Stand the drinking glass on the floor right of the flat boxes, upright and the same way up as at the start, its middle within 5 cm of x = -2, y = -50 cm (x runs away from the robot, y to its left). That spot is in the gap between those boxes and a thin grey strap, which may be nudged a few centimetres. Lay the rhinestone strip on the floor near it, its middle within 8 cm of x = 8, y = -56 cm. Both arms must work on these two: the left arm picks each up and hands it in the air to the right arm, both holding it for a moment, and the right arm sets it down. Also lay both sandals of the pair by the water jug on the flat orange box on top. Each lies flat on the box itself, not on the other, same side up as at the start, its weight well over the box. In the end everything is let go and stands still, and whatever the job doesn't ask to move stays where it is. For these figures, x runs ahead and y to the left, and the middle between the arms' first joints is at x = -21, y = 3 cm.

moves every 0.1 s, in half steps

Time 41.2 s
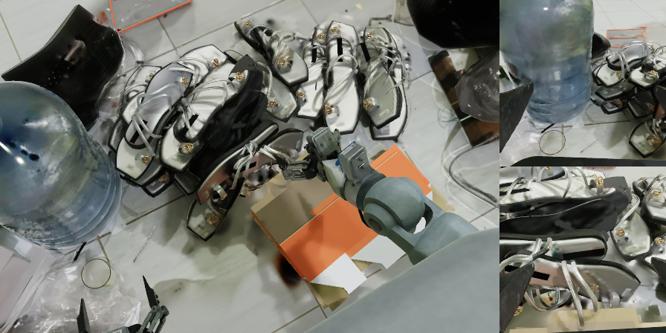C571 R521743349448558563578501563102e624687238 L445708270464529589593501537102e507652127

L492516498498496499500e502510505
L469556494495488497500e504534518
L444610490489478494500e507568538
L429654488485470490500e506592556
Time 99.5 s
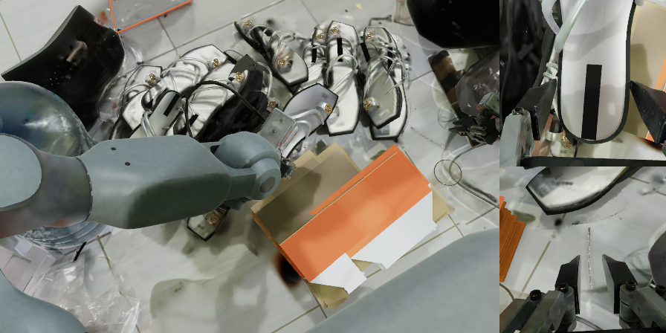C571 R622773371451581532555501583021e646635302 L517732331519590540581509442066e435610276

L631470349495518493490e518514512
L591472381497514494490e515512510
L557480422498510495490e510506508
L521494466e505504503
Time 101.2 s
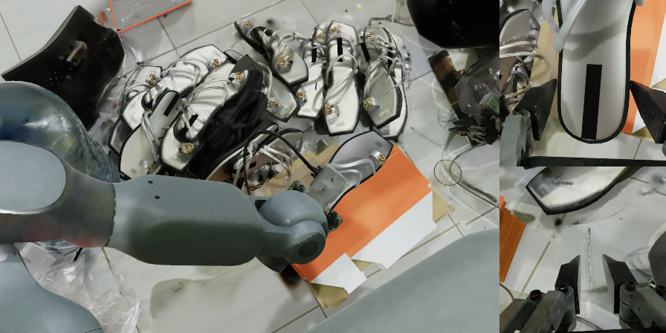C571 R622773371451581532555501583021e646635302 L536734311526589537576505435066e437622277

L526588489500498496490e497630480
L529604477e502646467
L527616463e509652455
L528620449e516648442
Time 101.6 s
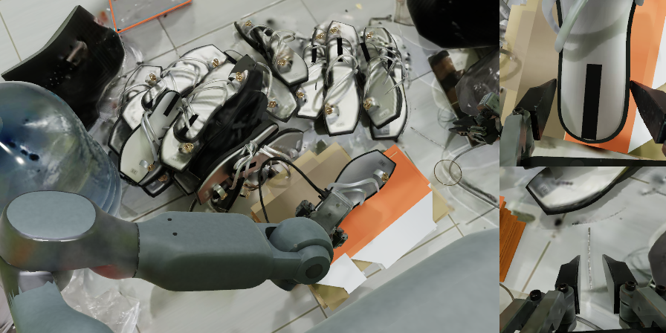C571 R622773371451581532555501583021e646635302 L543754306528588538576504435066e439650271

L525616438e521636432
L522606430495496504490e525620429
L517592432495496504490e528598433
L516568442496498503490e521570445
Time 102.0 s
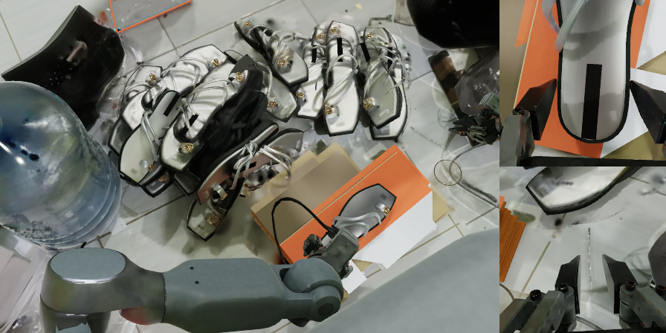C571 R622773371451581532555501583021e646635302 L548774293526589537577505436066e443673258

L504542463e512540466
L501516487e506516485
L496504503
L494502503
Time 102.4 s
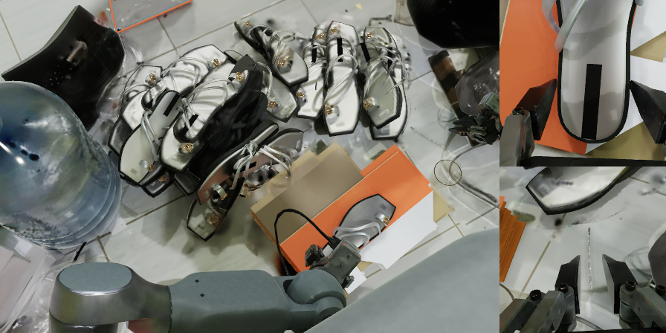C571 R622773371451581532555501583021e646635302 L548777290525589537577504436066e445677255

L495502502
L495502502
L495502502
L497502501
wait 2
L497502501499500502520
L497502501499500502520
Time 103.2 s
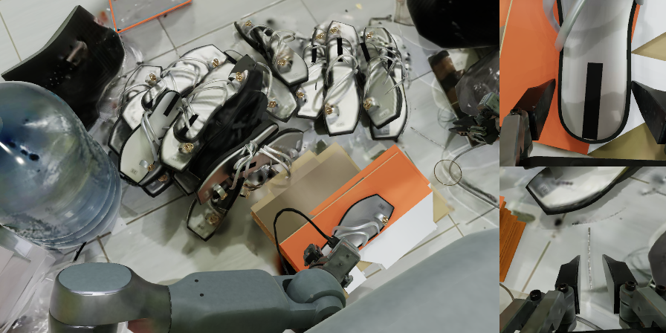C571 R622773371451581532555501583021e646635302 L548778290524590537577505436073e445677255

L500500500500500500516
L504498497500502500505
L503498499
L503498499
hold
L497452501500500500505
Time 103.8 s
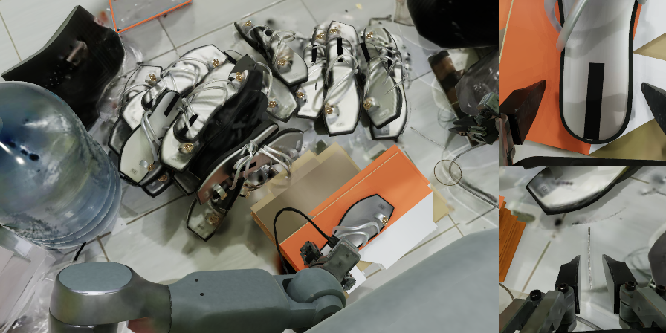C571 R622773371451581532555501583021e646635302 L547776290524590536577505436084e444677255

L497452501500500500505
L503474506
hold
L496502500
L496502500
L496502500
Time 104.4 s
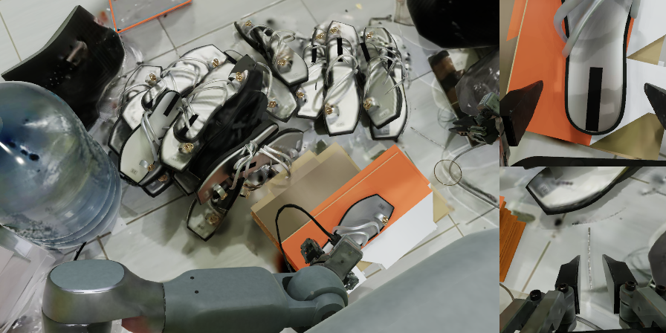C571 R622773371451581532555501583021e646635302 L547772290525590537577505436088e442675256

hold
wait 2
L486470513
L474438527
L472418542503500499505
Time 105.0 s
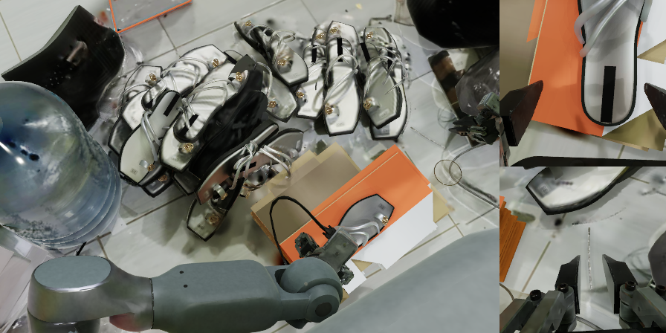C571 R622773371451581532555501583021e646635302 L543765293524590536577505436089e439670257

L474416538502500496505e465430535
L473418537501500498506e466420541
L469418540
L473420537
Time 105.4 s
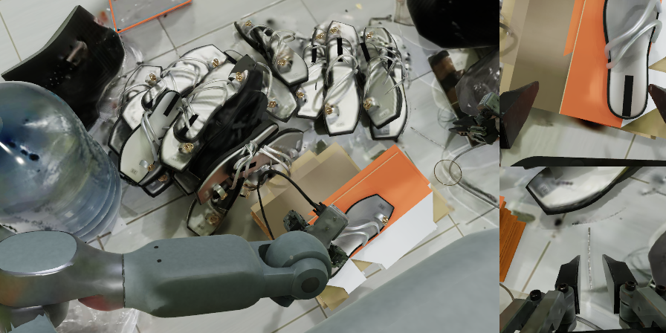C571 R622773371451581532555501583021e646635302 L537749300524590535577505436094e432657262

L473420537e473412528
L485450524e486434526
L495480513
L505500496
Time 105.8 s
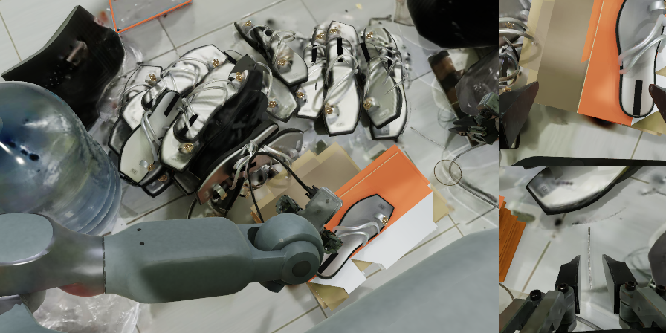C571 R622773371451581532555501583021e646635302 L534741304524590536577505436095e429648265

L504500497
L505500498
L505498498
L504498497
hold
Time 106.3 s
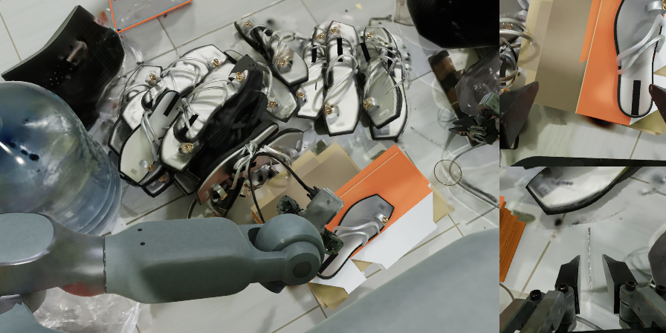C571 R622773371451581532555501583021e646635302 L534741304525590536576505436095e429647266

hold
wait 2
L485508506501498503500e498490504
L445522522502490508500e493462512
L384538548506480517500e490422522
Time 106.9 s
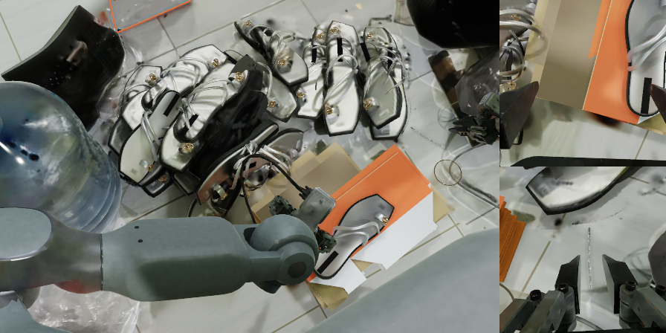C571 R622773371451581532555501583021e646635302 L527744306520590538580508440095e429642267

L317540580514472528500e492388527
L261522603520466534500e494366524
L217488620527460538500e499354515
L201448625533460539500e506356506
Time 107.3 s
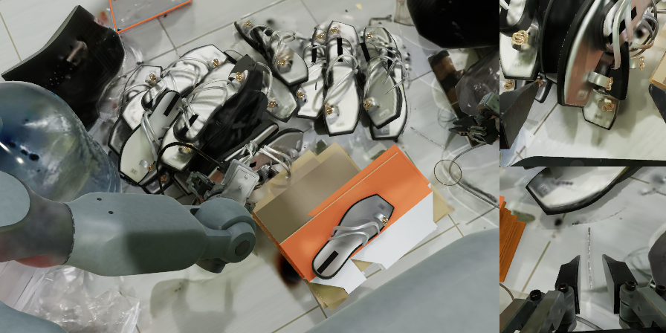C571 R622773371451581532555501583021e646635302 L479746327488584553588534466095e428617271

L219414612535464535500e511370497
L269404588530472528500e510396490
L355428552520484518500e509436491
L440468522510494508500e505474496
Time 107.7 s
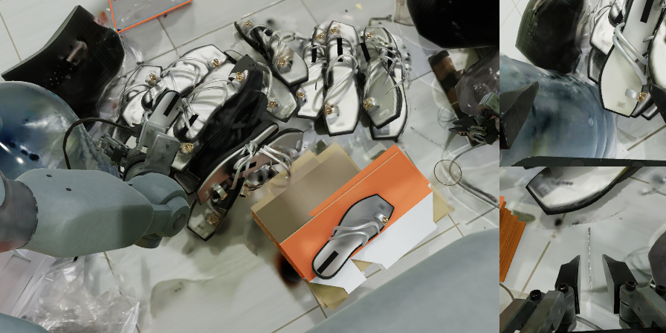C571 R622773371451581532555501583021e646635302 L440731341466569563585552489095e429599270

L488494505
hold
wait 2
L501516503499502502500e498518504
L501560503497506505500e492564510
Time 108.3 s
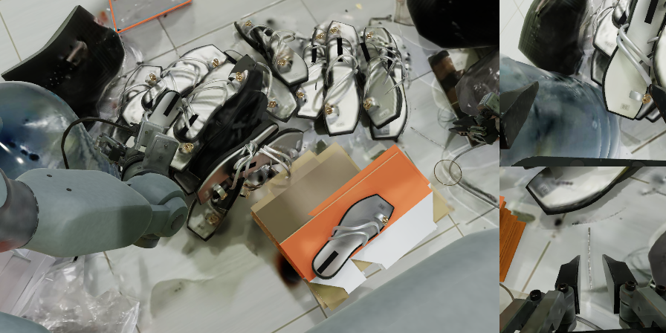C571 R622773371451581532555501583021e646635302 L440735343466568564583554487095e429606270

L503612495495508509500e488618509
L502642480496508511500e490646501
L502636471497508510500e495638493
L499596472496504507500e499594490
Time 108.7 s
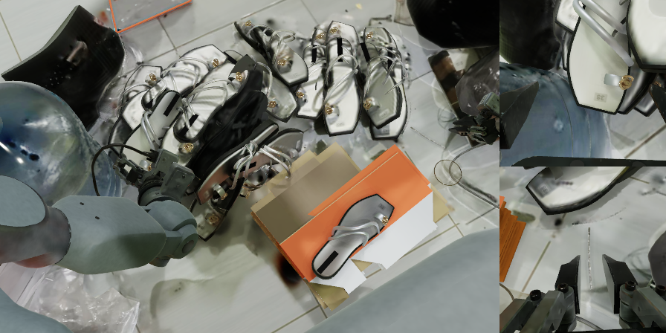C571 R622773371451581532555501583021e646635302 L441758339466568565579559480095e428626271

L493540487e499540493
L496504503
L495496504
L496498503
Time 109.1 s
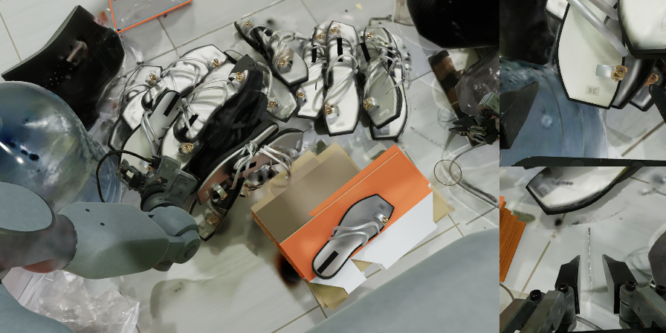C571 R622773371451581532555501583021e646635302 L441761338465568565578559480095e428630270

L495498502
L495498502
hold
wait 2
L489518519
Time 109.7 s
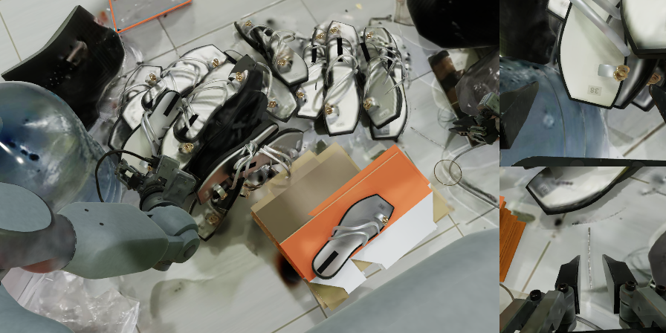C571 R622773371451581532555501583021e646635302 L440762339465568564578559480095e428631270

L483534532
L482536533e498544487
L487530527e492544482
L488526518
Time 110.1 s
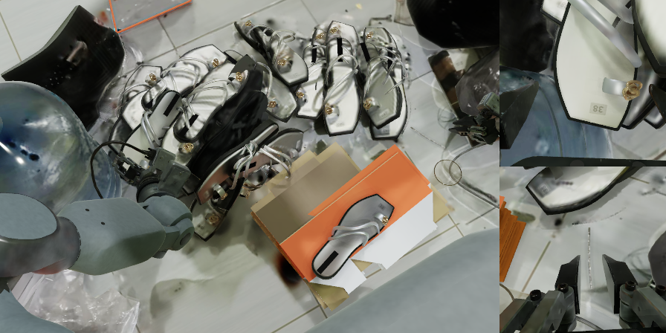C571 R622773371451581532555501583021e646635302 L437768345464567565578560480095e428637268

L491522516
L495518513
L499514511e493526484
L501510507e487526479
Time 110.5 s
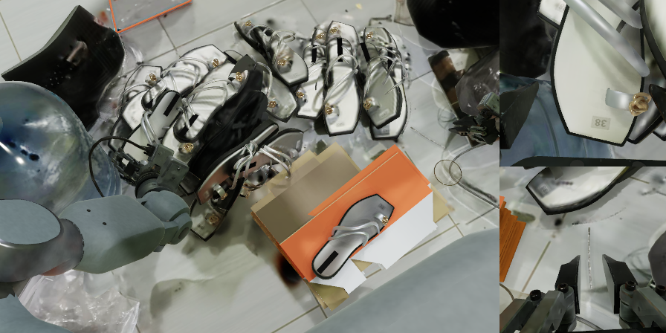C571 R622773371451581532555501583021e646635302 L435770348464567565577560480095e428641267

L497514501
L497512505
L498512508
L500512509e497520489
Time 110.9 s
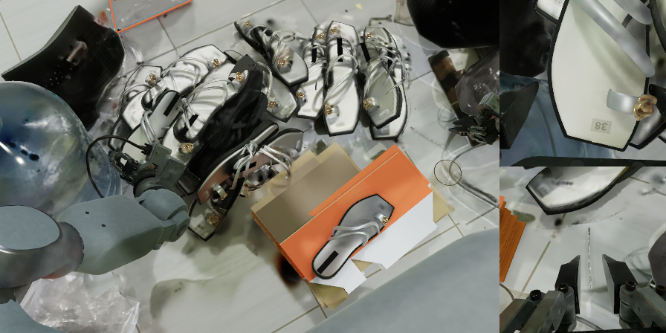C571 R622773371451581532555501583021e646635302 L434772349464567565578560481095e427644266

L503508504e495518488
L500506496
L504504497
L504504497
L504504497
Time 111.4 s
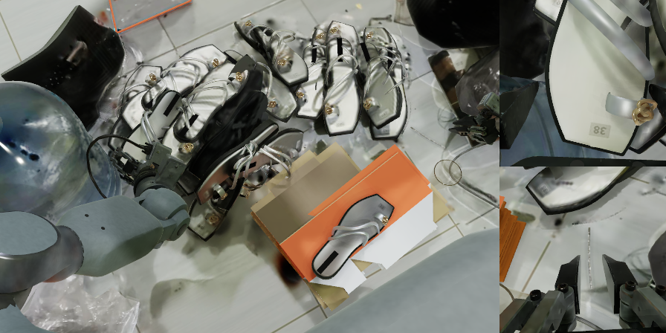C571 R622773371451581532555501583021e646635302 L434773350464567565578560481095e427646264

L504502497
hold
hold
L503502499500500500468
L503502499500500500468
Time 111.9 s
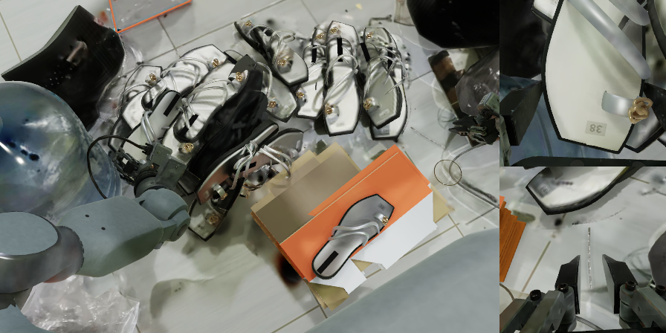C571 R622773371451581532555501583021e646635302 L434773349464567565578560481086e426645264

L500500500500500500477
L502500501500500500478
L502500501500500500478
hold
L488482500
L478464499
L480430503
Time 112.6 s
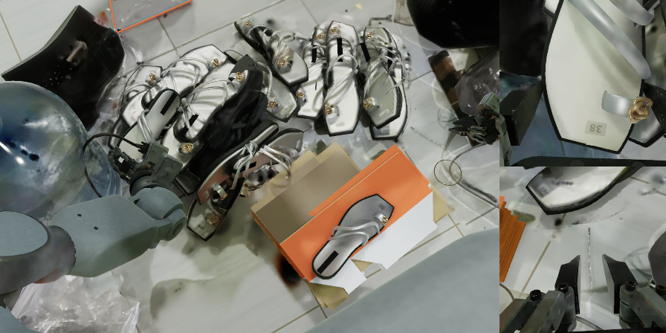C571 R622773371451581532555501583021e646635302 L432769349464568564578559480086e424642263

L493408505
L507396508e462432482
L508398507e466436479
L511402501
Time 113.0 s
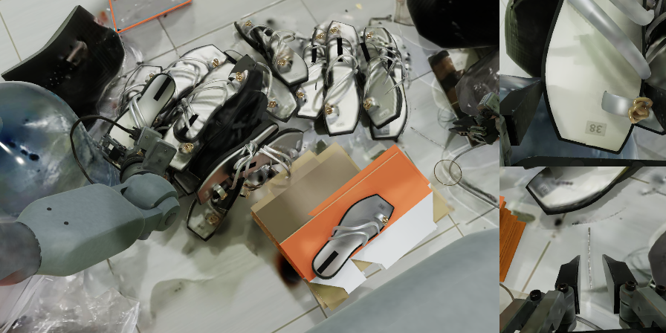C571 R622773371451581532555501583021e646635302 L432750349464568564578560480086e418629260

L516400500
L533408493
L545412488
L533450493
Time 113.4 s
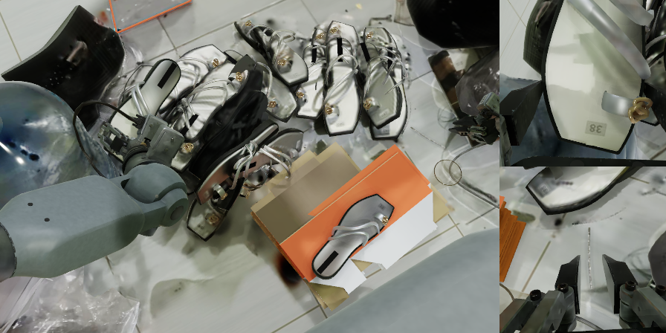C571 R622773371451581532555501583021e646635302 L439733347464568564578560480086e415619258

L511480501
L496496500
L494496499
L493496501
L495496502
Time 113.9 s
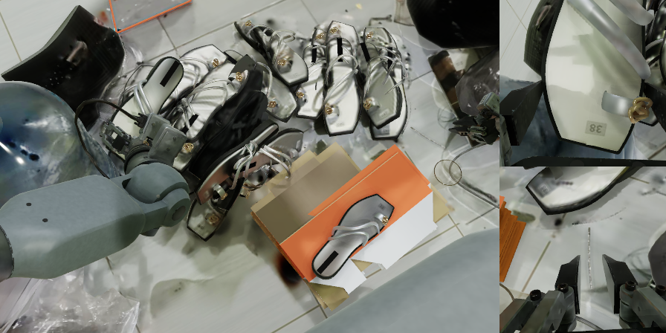C571 R622773371451581532555501583021e646635302 L439732347464568564578559480086e415618258

hold
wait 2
L522506501496502495490e504500505
L581520499484510487490e515504518
L660532495472520473490e531510535
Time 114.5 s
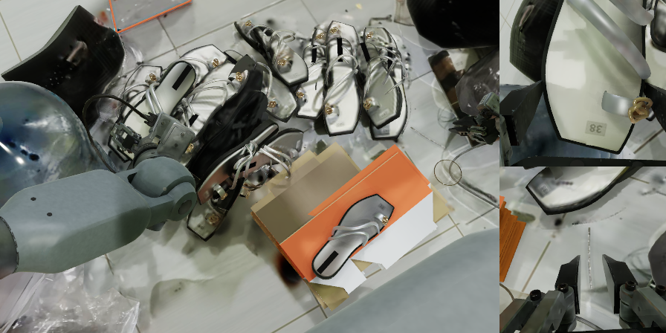C571 R622773371451581532555501583021e646635302 L450735346472575560581552472086e417618260

L729534478462528461490e544514549
L765522450456532455490e551518553
L770500425453534456490e554520550
L748480410455532457490e553518545
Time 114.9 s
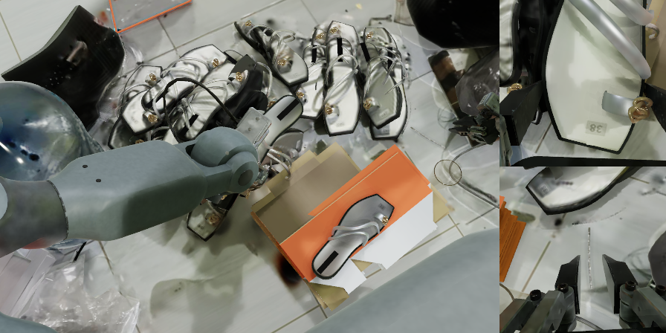C571 R622773371451581532555501583021e646635302 L503738332510594532580512442086e426621270

L697468416464524466490e542514535
L618472444478514479490e527510522
L551486478491506491490e511506509
L509498496
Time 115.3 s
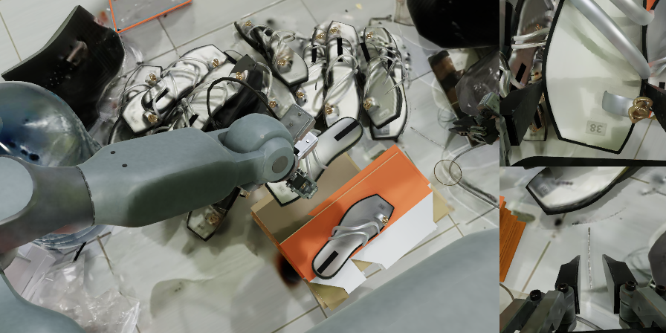C571 R622773371451581532555501583021e646635302 L523733323524595518575494434086e431622274

L506502497
L506502497
L506502497
L505500498
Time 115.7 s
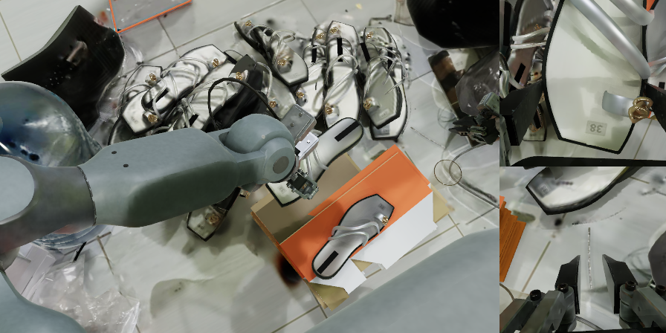C571 R622773371451581532555501583021e646635302 L523733323524595518575493434086e432623274

hold
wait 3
L503520499e501520498
L508568502501500498490e506568497
L516630495e518622487
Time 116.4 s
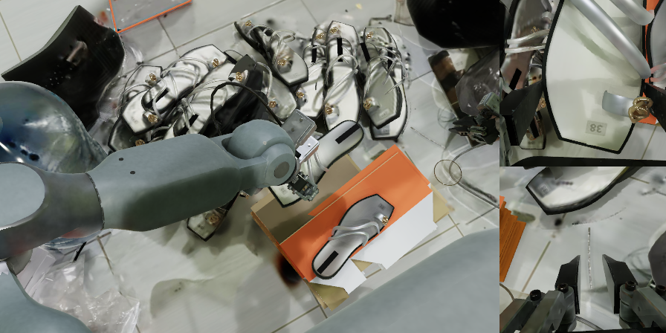C571 R622773371451581532555501583021e646635302 L525742324525595519575494434086e433632273

L523674474e530656475
L528686449e538660459
L526664437e537636454
L517608448e526586464
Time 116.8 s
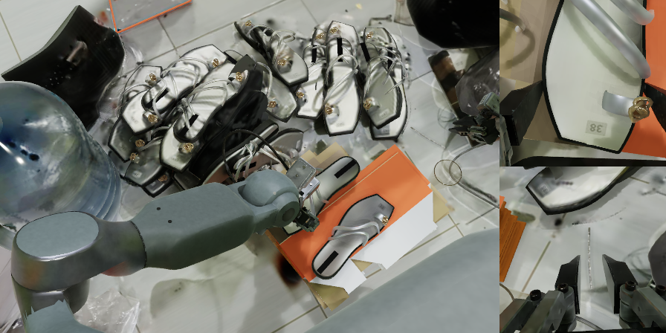C571 R622773371451581532555501583021e646635302 L529775315525595518575493434086e439659267

L508544477e513536484
L501508498
L499500502
hold
hold
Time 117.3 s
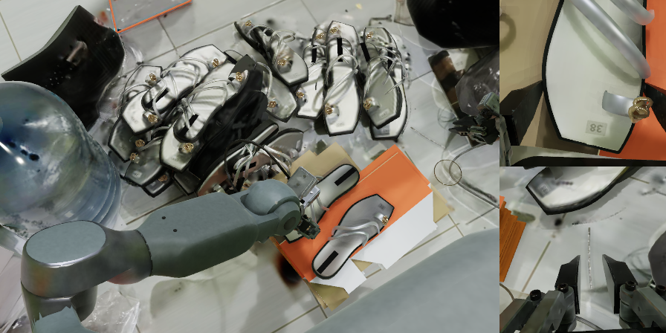C571 R622773371451581532555501583021e646635302 L530778313525595518575493434086e440663265

L500500500499500502516
L500500500499500502516
L500500500500500500513
L497502501500500500505
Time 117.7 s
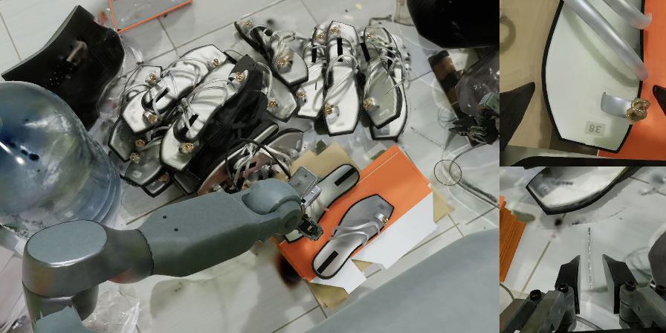C571 R622773371451581532555501583021e646635302 L530778314525595518575493434100e440663265

hold
hold
hold
L495468502
L488436505
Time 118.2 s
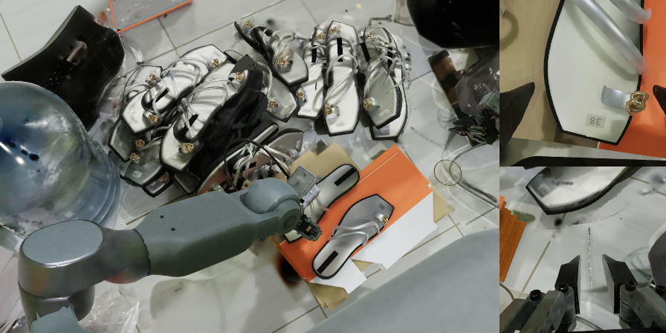C571 R622773371451581532555501583021e646635302 L529775313524596517575493435100e439661265

L491416513e474428527
L492416510e479416534
L487418511
L489420508
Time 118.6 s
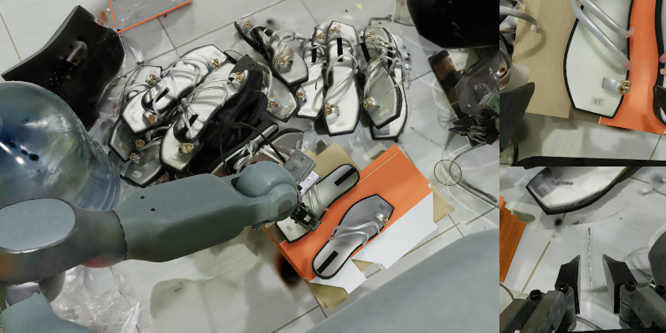C571 R622773371451581532555501583021e646635302 L526759315524595517575493435100e434648269

L494450506e491450513
L501480503e501466514
hold
L502500496
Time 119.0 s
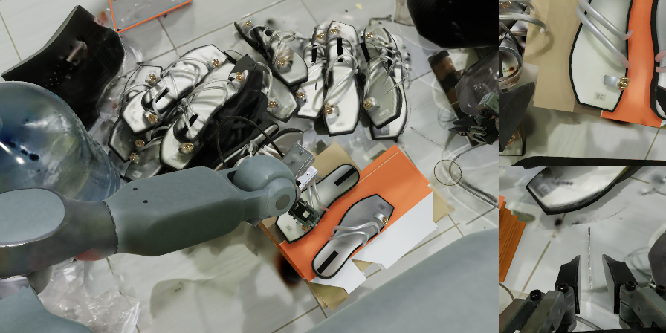C571 R622773371451581532555501583021e646635302 L526755316524595518575493435100e433642271

L504498500
L504498500
hold
hold
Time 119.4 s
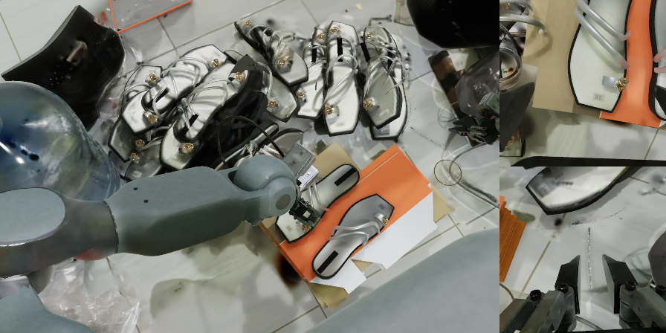C571 R622773371451581532555501583021e646635302 L526755316525595518575493434100e433642271

hold
hold
hold
hold
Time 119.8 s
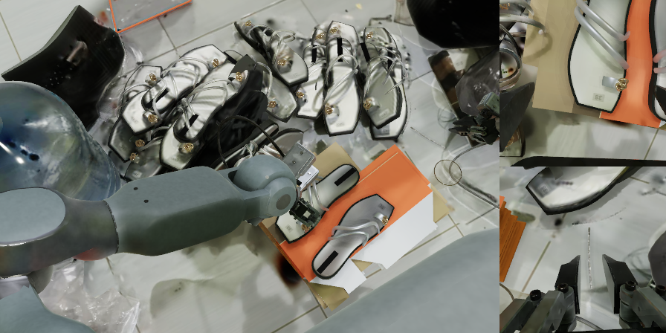C571 R622773371451581532555501583021e646635302 L526755316525595518575493434100e433642271

hold
hold
hold
hold
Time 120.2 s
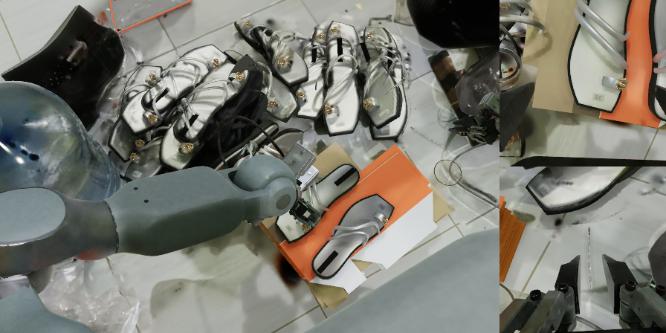C571 R622773371451581532555501583021e646635302 L526755316525595518575493434100e433642271

hold
hold
hold
hold
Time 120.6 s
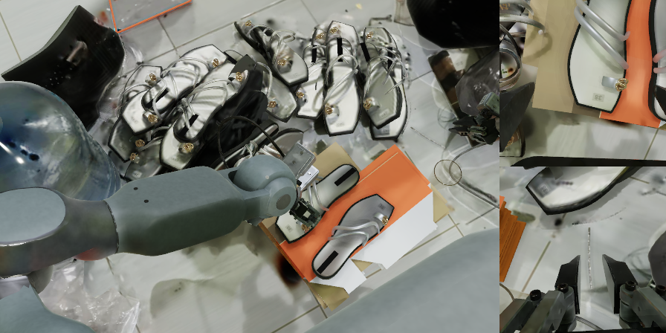C571 R622773371451581532555501583021e646635302 L526755316525595518575493434100e433642271

done
